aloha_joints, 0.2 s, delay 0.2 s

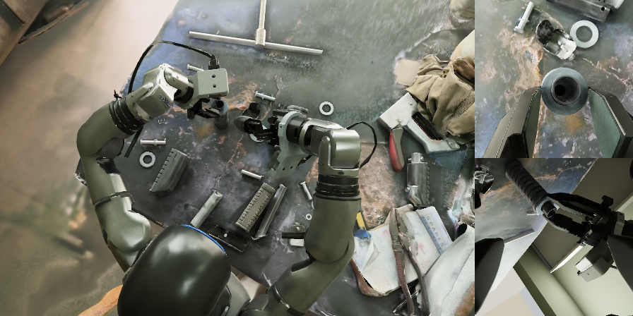R joints -127 -34 88 55 -61 -78 -33, 316 55 182, 0 75 -66, -61 52 60, 82. L joints -83 72 -42 1 -39 71 -62, 328 153 107, 32 -47 -82, -81 -58 1, 36. Camera 97 -35 857, 20 12 -97, 51 -86 0
[-1.451, 1.260, -0.733, 0.018, -0.678, 1.241, -1.076, 0.44, -2.221, -0.594, 1.527, 0.964, -1.073, -1.368, -0.580, 1.00]

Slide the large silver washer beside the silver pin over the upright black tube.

[-1.440, 1.258, -0.733, 0.006, -0.681, 1.243, -1.064, 0.68, -2.221, -0.594, 1.527, 0.964, -1.073, -1.368, -0.580, 1.00]
